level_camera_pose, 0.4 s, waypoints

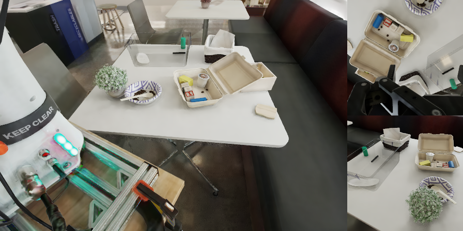R -93 14 581, 24 96 11, -69 9 72, 87. Camera 433, -2 69 72, 100 3 0
R477503395524596511431509572087

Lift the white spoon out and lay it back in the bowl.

R474517393519598509431507572087
